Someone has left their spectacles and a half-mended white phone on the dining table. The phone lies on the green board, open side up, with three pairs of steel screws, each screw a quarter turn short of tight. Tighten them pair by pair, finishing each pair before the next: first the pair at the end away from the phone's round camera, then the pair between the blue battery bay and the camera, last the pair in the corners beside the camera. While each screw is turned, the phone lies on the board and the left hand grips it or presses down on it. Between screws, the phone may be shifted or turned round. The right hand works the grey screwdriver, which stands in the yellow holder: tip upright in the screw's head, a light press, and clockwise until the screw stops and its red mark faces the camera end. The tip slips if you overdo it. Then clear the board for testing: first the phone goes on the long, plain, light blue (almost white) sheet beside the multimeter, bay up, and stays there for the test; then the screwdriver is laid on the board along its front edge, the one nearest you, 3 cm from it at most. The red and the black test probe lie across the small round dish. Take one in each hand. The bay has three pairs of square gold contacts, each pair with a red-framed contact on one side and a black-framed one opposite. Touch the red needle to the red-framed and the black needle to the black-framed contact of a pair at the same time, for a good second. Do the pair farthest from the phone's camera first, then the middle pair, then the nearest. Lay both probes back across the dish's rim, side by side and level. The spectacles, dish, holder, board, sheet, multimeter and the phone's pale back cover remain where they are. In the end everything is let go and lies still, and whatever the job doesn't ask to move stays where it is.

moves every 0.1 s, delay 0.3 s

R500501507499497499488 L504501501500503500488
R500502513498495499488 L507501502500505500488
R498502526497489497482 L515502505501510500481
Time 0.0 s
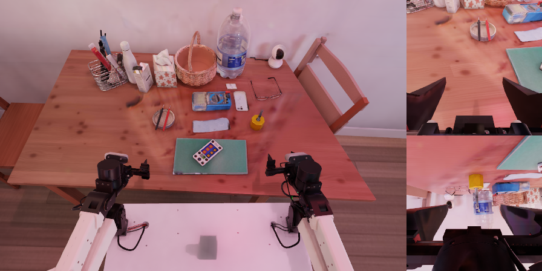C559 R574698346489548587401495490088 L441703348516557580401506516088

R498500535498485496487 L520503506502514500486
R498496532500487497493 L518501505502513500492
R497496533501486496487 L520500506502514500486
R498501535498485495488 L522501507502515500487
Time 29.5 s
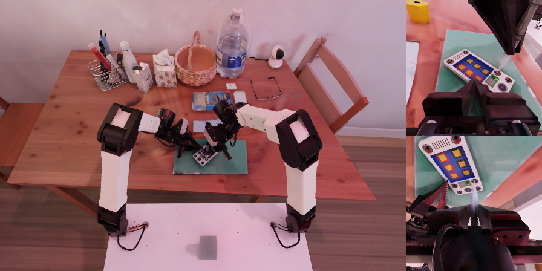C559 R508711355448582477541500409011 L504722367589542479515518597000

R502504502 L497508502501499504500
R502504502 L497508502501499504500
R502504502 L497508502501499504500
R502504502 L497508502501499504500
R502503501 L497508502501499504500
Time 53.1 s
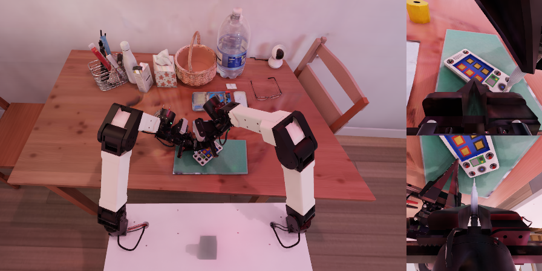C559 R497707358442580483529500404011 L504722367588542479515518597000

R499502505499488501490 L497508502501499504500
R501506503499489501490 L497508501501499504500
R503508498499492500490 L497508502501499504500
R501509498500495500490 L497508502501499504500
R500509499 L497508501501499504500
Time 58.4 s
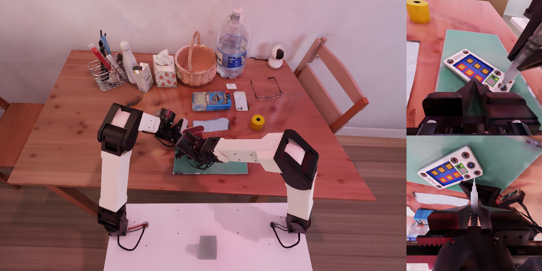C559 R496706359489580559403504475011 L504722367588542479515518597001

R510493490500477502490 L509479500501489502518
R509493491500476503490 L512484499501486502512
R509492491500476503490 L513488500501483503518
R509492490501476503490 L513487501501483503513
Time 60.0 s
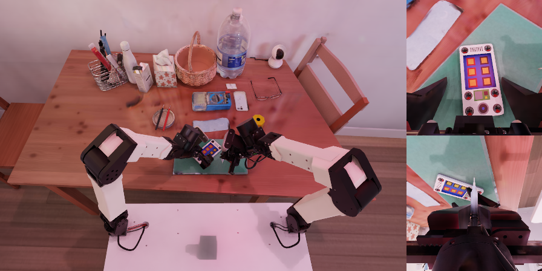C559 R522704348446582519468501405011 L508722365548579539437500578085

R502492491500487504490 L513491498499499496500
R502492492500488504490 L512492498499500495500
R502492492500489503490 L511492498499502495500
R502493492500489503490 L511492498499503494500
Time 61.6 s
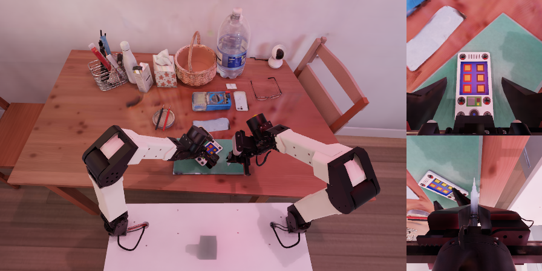C559 R528703343440580502497500400011 L511720365546578542432500573085

hold
L499504500
L499508500
L500512500
L500515499
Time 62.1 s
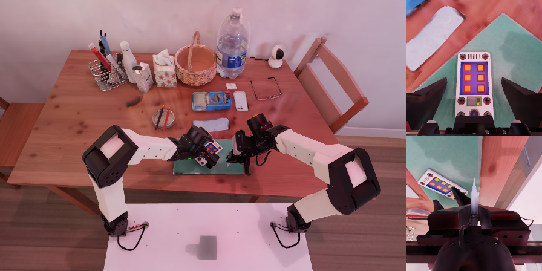C559 R528702343440580502497500400011 L511720365546578543432500573085

L500513500
L500511500
L500507500
L500504500
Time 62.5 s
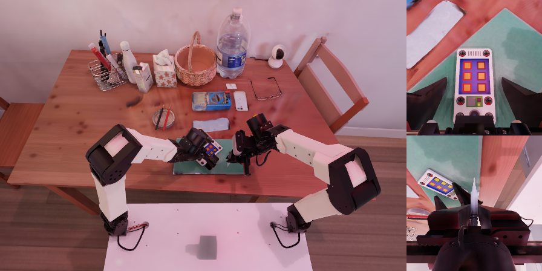C559 R527702343440580502497500400011 L511723365546578543431500573085

L500502500500500501490
L500503499500500501490
L500503500500500501494
L500502500
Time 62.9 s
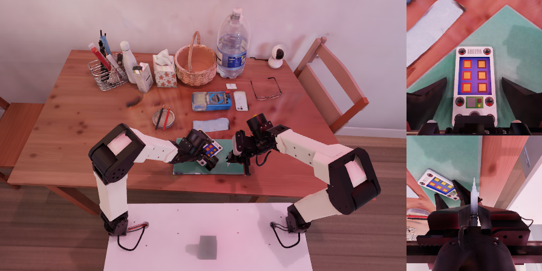C559 R528702343440580502497500400011 L511725365546578543431501573084

hold
hold
L500501500500500501470
L500501500500500500470
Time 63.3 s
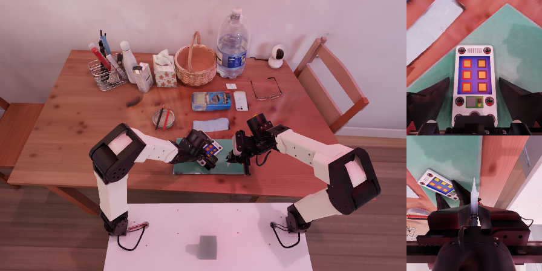C559 R528702343440580502497500400011 L511725365546578543431501573076

L500500500500500500482
L500500500500500500486
L499500500500500500486
L500500500500500500486
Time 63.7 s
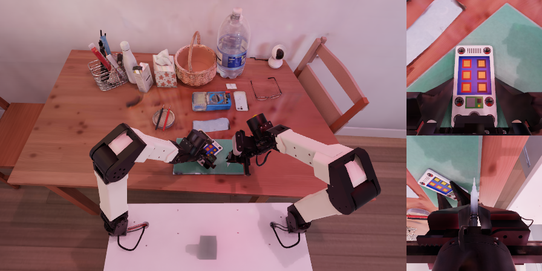C559 R527702343440580502497500400011 L511726365546578542432500573061

L500498500
L500495500
L500491501
L500486503
L502484510
L503484515
L502488520500504499490
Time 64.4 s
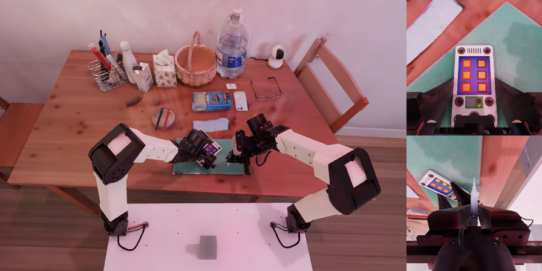C559 R527702343440580502497500400011 L511725365545579542432500573061

L502492522500508499490
L502496527500514499490
L502497529500518499490
L502497531500521499490
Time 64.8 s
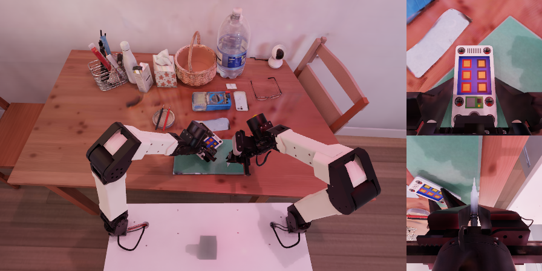C559 R527702343440580502497500400011 L511720371546579542433500574061

L502498530500523499490
L502499529499523499490
L501500526499523499490
L502500514499516499490
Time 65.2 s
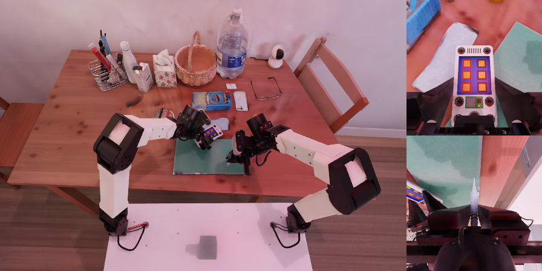C559 R527702343440580502497500400011 L511719384553579532449500586061

L503500510499514499490
L505499511499513498490
L503499514499512498490
L502500507498508499490
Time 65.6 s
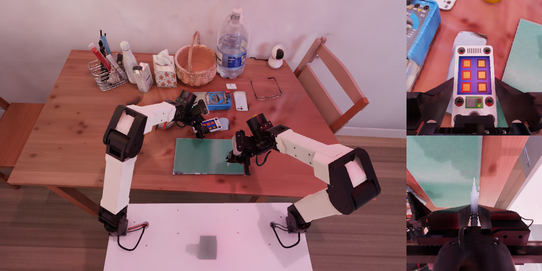C559 R527702343440580502497500400011 L511720393558579519469500595061

L506501502498507498490
L509502501498505498490
L509502502498504498490
L508501501499504498490
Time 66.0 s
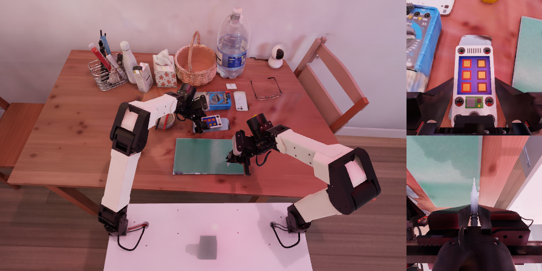C559 R527702343440580502497500400011 L512721398560579512480500598061

L508500500499504497490
L509501498498503497490
L510501498498502498490
L510501497498502498490
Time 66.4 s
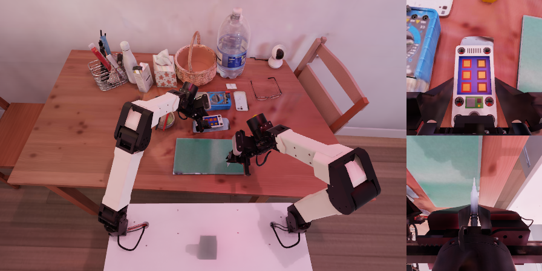C559 R527702343440580502497500400011 L514722400560580510483500599061

L507499497
L504499497
L503498498
L503498498
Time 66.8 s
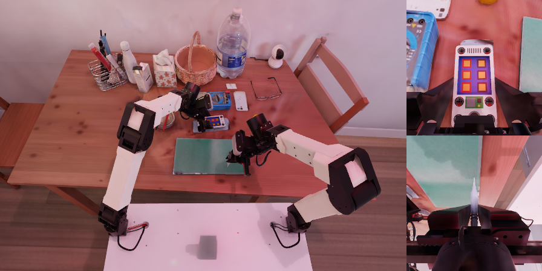C559 R527702343440580502497500400011 L516723400560579509485501599061

L503498498
L503498498
L503498498
L502499499
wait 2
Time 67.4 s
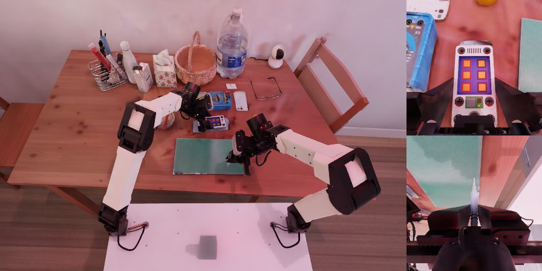C559 R527702343440580502497500400011 L516723400561579508486501599061

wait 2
L500504500
L500508500
L500509500
L500509500
L500506500501500500505
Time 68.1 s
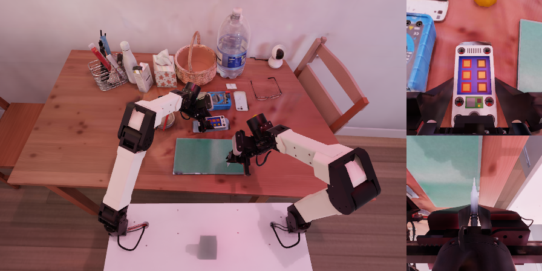C559 R527702343440580502497500400011 L517723400562578507486502599061

L499503500
hold
hold
hold
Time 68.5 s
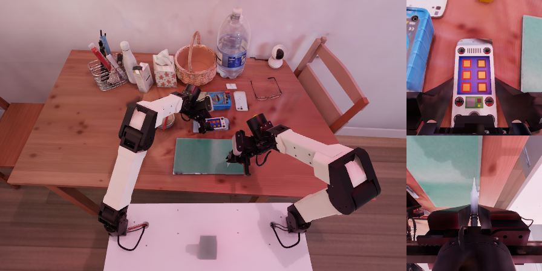C559 R527702343440580502497500400011 L517726400562578507486502599061

L499501500500500500514
L499501500500499500513
L499501500500499501509
hold
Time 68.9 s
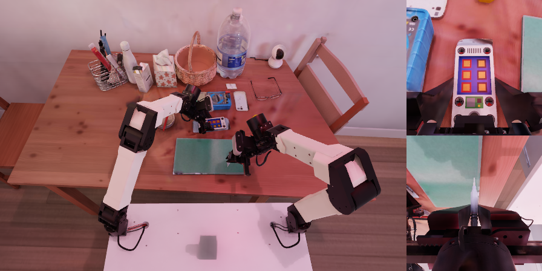C559 R527702343440580502497500400011 L517726400562578507486502599063

hold
hold
L499493501
L500486500
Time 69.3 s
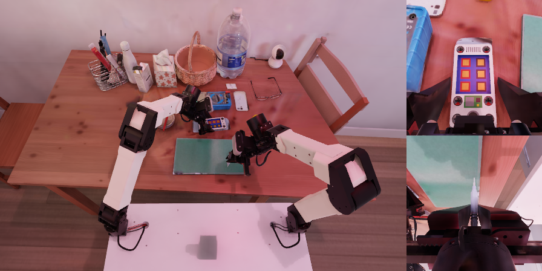C559 R527702343440580502497500400011 L517726399562578507486502599072

R499501500500500498490 L500477500
R498502500500500495490 L499472499
R496506501500500489490 L493476499
R495510501500501484490 L488483500
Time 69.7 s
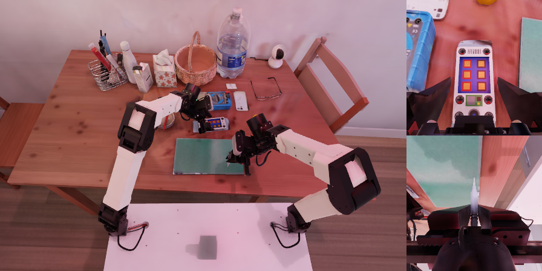C559 R527702343440580502498500400011 L516723400562578508486502599072

R495513501500502481490 L482492502499498500500
R495513501500502479490 L478494503500495499500
R495513501500502478490 L475498503501489498491
R496513501500502478490 L473500505502483497491
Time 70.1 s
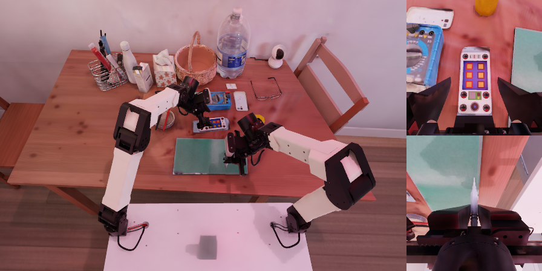C559 R525704343451587501500501400011 L514714400561579509484501599072

R496513500500502478490 L470501509503479497489
R496513500501502477490 L469501511503477497493
R497512500501502478490 L469501511503477497490
R499511500501502480490 L469501511504477497493
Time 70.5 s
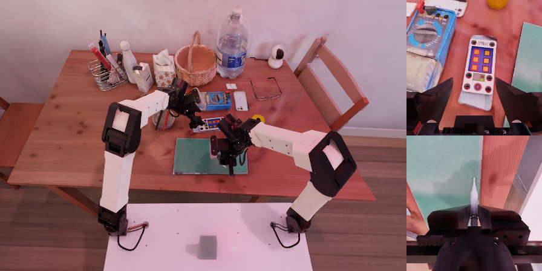C559 R521708343475597501500501400011 L504714401561577518470501595064

R501508500500501485490 L468500511504477498490
R502506500500501488490 L468500511504477498493
R503503501501501493490 L468500510503477497491
R504502501501501496490 L468501509503476497494
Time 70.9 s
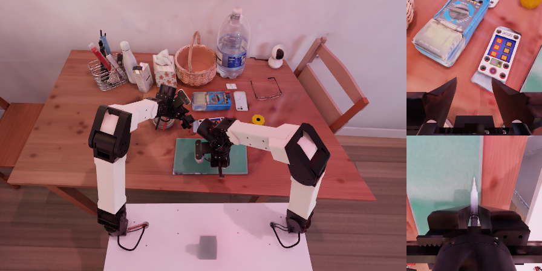C559 R517711343498600502500502400011 L492715404555575537444499583053

R503501501 L467500509504476497491
R503501501 L467500509504477497493
R503501501 L466499509504477497490
R503501501 L469499509503478498493
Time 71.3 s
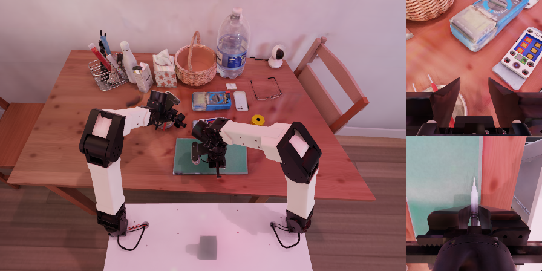C559 R517712343505600502500502400011 L480715407543572554423499564042

R502501501 L478499507503484499500
L481499505502487499493
L482499504502488499494
L483499504502489499500
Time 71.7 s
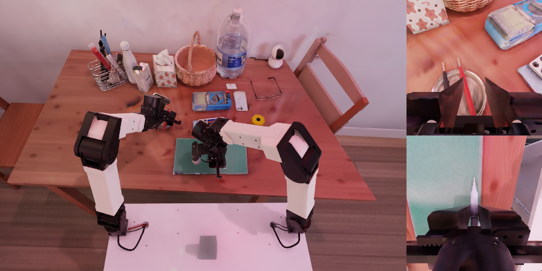C559 R518712343506600502500502400011 L469716409529570566409499542032

L486500504502491499500
L488500503502492499500
L489499503502493499500
L489499503502493500500
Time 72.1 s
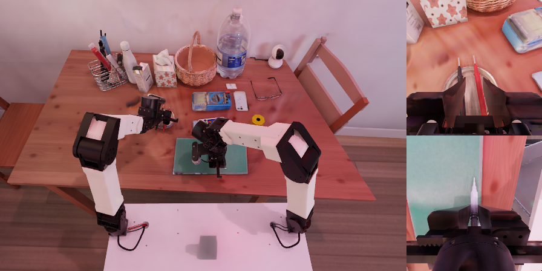C559 R518712343507600502500502400011 L463716411521568570404500529026

L489499503502493500500
L489499502502493500500
L492499502501495500500
L495499502
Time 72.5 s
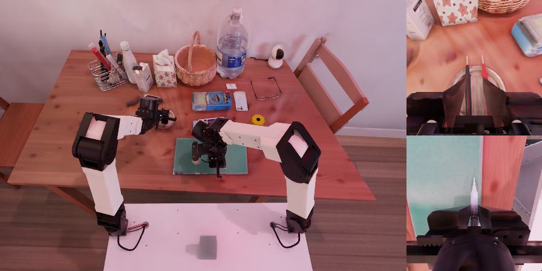C559 R518712343507600502500502400011 L460716411517567572402500522026

L497499501
L497499501
L497499501
L497499501
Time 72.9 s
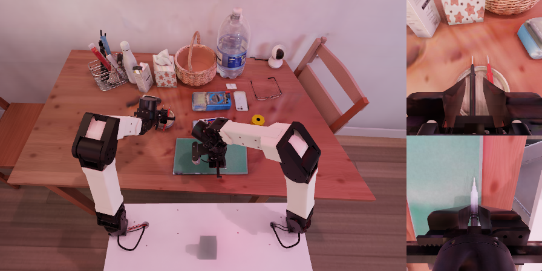C559 R518712343507600502500502400011 L458716411514567573402501518026

L498499501
hold
hold
hold
hold
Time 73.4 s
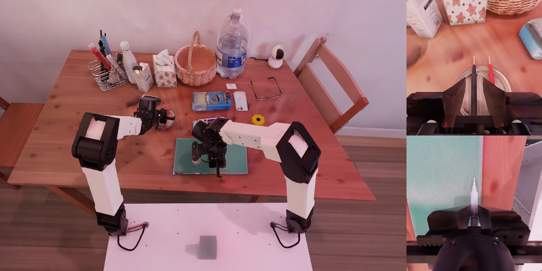C559 R518712343507600502500502400011 L458716412513567573401500517026

R500504500500500500508 L500506500
R500509500 L499512499
R499510500 L499515499
R499508501 L500515499
R495508501 L501511501
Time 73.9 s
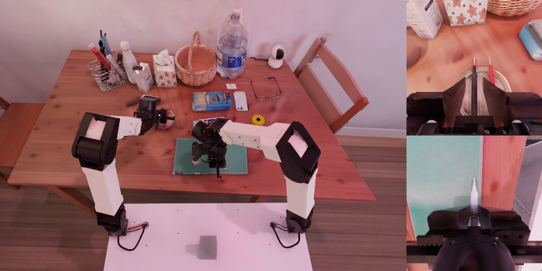C559 R518713343507600502500502400011 L458716412513566574401500517026

R491511500 L500510500
R489513500 L500507500
R490514500 L500505500
R492514500 L501503500500501500495
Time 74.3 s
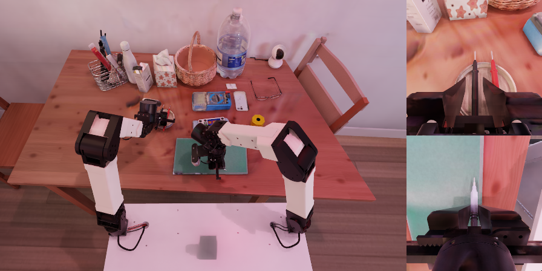C559 R517717344507600502500502400011 L457721412512566574401500517026

R494513500 L501503499500501500495
R495511500 L501503499499500500495
R496509499 L501503499499500500495
R498506499500500501514 L501502499499500500495
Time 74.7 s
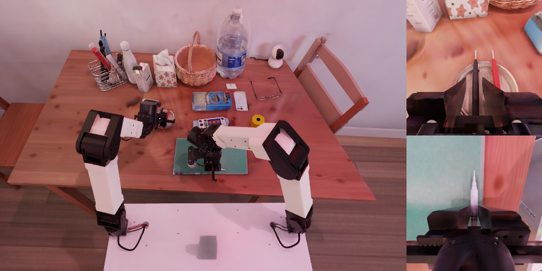C559 R514721344507600502500502400011 L457721412512566574401500516023

R499503499500500501514 L501501500500501500495
R499501499500500500509 L501501500500500500495
L501500500500500500495
L500499500500500500495
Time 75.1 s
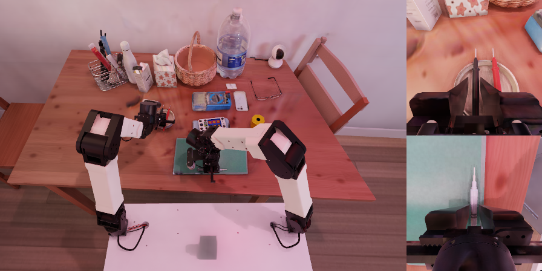C559 R513724344507600502499502400019 L457722412512566574401500516017

L500499501500500500495
L500499500500500500495
L500499500500500500495
L500500500500500500495
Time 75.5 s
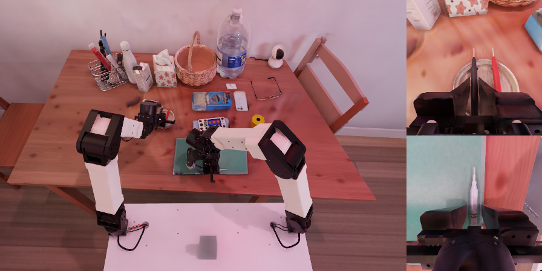C559 R513724344507600502499502400024 L457722412512567574401500516012

R500490500501503502500 L500497500500500500508
R500480500503507504500 L500493500
R494476508505512507500 L500484500
R488480515506515509500 L499477501
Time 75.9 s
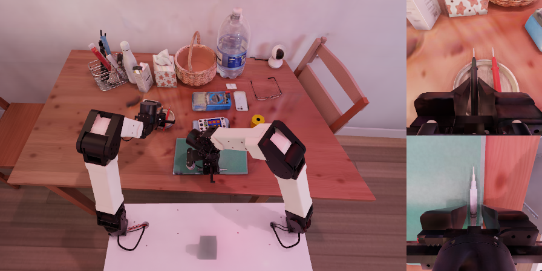C559 R513724343507600502499502400024 L457722412512567574401500516011

R483488523507517510500 L496478501
R479491528508518511500 L492482500
R477493531508518511500 L484486499
R477495531508518511500 L480487500
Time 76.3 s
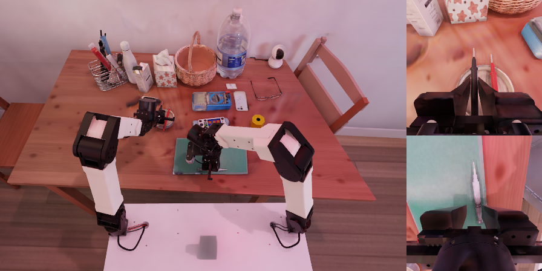C559 R511717346500600507484507401024 L457717412512566574401500516012

R478495530508517511500 L473486501
R479494529508517510500 L469483501
R485495522506513507500 L476486501
R486495521505513507500 L477487500
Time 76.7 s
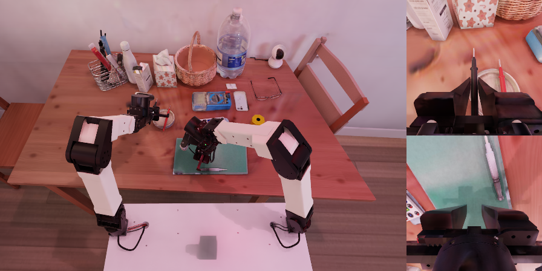C559 R503716356490598518463513408024 L450711412512567574401500515012

R484495524506514508500 L473486499
R486496522506512507500 L475485500
R484495524507513508500 L483489500
R482494528507516510500 L488492500
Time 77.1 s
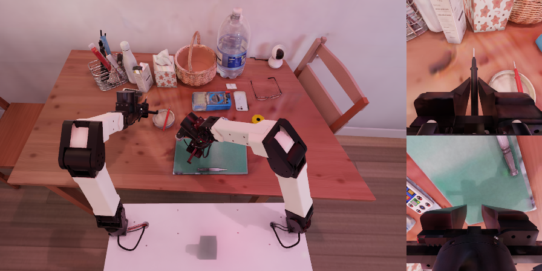C559 R497715363484595527447515417024 L440707412512567573401501515012

R478493532509518511500 L492494500
R478493532509519511500 L498496500
R479493532509519511500 L501497500
R478493531508519511500 L501497501
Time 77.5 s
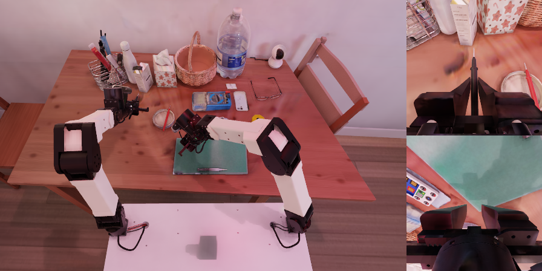C559 R490714371481591537432514428024 L432703413512567573401501515012

R478493531509519511500 L501497501
R479493531509519511500 L501497501
R480493531509519511500
R481493531509519511500
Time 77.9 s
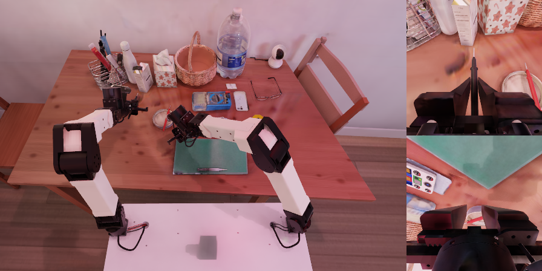C559 R482713382480584550416511447024 L432703413512567573401501516012

R481498530509519511500
R483503527508518510500
R490503518505512507500
R492503516505511506500
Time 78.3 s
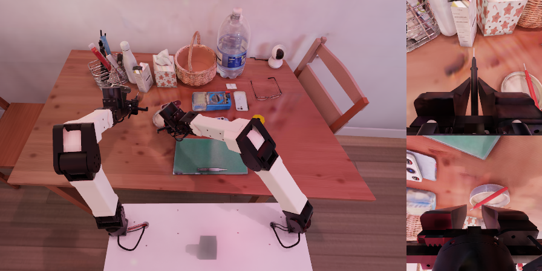C559 R473711393482576563405504468024 L432702413513567573401501516012

R491501517506511506500
R492504516505511505500
R495504512504509504500
R496502510503507503500
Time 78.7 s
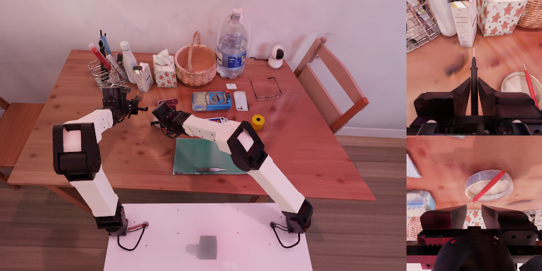C559 R468713400485570570401496483024 L432702413513567573401501516012

R497502509503506502500
R497503508503506502500
R498503507503506502500
R498503507503506502500
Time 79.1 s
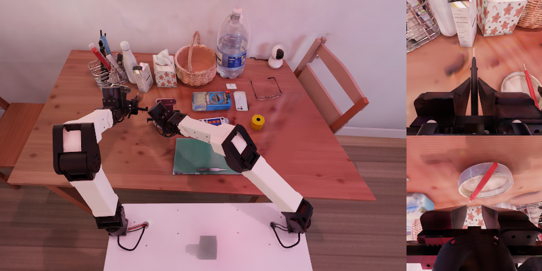C559 R465714404488566574401491492024 L432702413513567574401501516012

R498502507503505501500
R500502505502503500500
R502502503
R502500502
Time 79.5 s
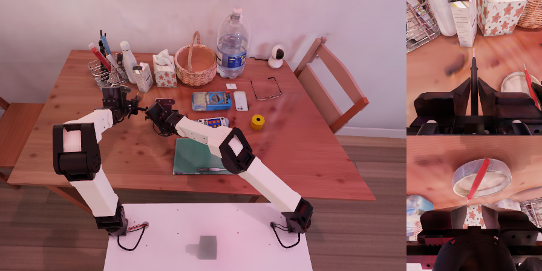C559 R463715406491564576401488498024 L432702413513567574401501516012

R502500502
R502500502
R502499503
R501499502
hold
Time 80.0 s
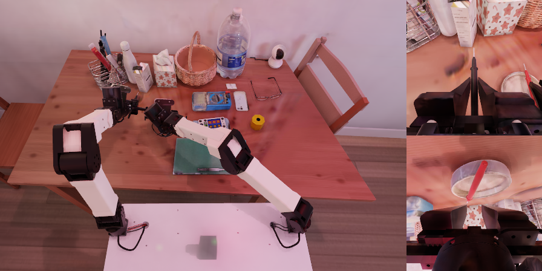C559 R463716407492564577401488499024 L432702413513567574401501516012

hold
hold
hold
hold
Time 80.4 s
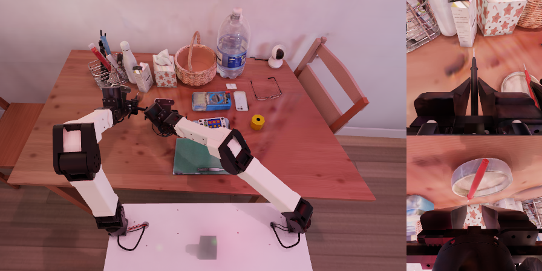C559 R463716407492563577401488500024 L432702413513567574401501516012

R500507500 L500500500500500500490
R500514500
R500517499
R500515499
R499509500
